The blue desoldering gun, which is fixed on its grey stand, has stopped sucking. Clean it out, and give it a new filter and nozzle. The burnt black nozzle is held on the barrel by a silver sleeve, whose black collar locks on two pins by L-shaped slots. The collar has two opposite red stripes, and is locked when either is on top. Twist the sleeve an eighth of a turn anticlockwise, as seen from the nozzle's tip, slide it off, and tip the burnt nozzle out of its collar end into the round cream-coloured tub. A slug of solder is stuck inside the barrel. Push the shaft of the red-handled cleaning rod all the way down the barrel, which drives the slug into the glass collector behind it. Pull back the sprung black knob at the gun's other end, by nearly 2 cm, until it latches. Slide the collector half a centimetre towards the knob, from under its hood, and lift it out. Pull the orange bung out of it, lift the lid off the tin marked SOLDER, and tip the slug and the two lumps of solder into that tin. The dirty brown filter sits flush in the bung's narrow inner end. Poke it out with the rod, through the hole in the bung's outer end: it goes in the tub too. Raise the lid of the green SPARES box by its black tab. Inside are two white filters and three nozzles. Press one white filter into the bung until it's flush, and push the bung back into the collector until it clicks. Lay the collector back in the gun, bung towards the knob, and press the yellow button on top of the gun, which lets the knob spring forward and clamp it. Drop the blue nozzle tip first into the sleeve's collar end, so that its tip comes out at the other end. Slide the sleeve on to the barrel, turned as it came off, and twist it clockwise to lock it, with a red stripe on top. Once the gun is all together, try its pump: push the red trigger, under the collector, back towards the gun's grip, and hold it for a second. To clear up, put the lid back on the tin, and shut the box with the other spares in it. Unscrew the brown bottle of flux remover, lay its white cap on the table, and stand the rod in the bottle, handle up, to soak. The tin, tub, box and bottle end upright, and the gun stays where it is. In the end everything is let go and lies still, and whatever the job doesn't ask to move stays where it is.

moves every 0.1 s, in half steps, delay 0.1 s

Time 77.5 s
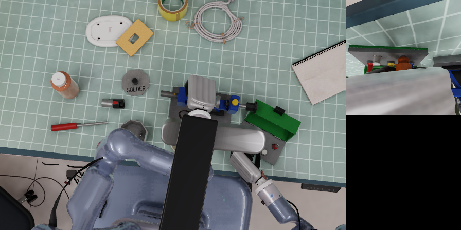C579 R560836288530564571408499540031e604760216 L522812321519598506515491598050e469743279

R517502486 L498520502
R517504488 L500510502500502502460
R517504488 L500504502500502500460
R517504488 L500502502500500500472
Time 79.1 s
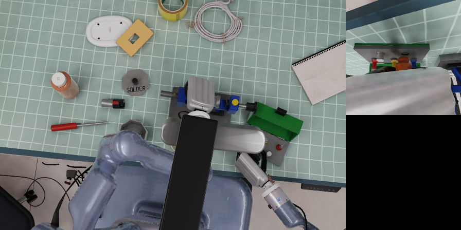C579 R564833286530564571408499539031e606757215 L522816322518598505517491598031e472740278

hold
hold
R500494500
R500488500
R500488500
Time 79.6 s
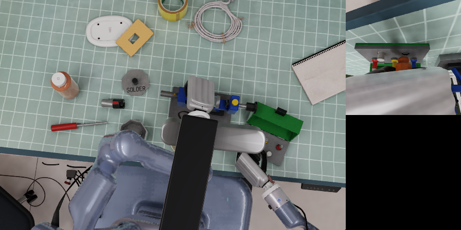C579 R564833285530564570408499539031e606756215 L522816322519598505516492598031e472740278

R494494503
R488496503
R490498503
R490498503
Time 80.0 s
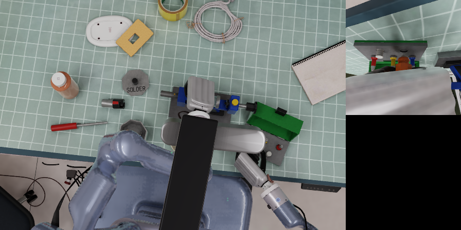C579 R563831286530564570408499540031e607755215 L522816322519598505516492598031e472740278

R489500505
R487500505
R485500506
R483498506
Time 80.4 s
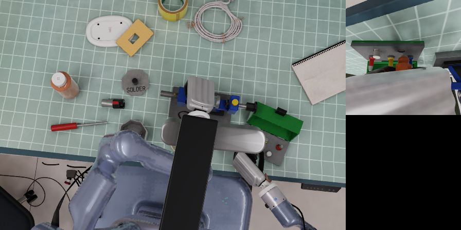C579 R562831286530564570408500540031e607755215 L522816322519598505516492598031e472740278

R484498504
R486502503
R485504506
R489502505
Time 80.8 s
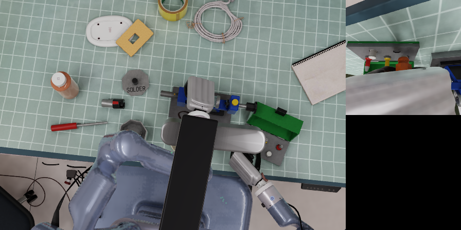C579 R559832287530564570408500540031e606757215 L522816322519598505516492598031e472740278

R494506503
R496510502
R496510502
R496510500
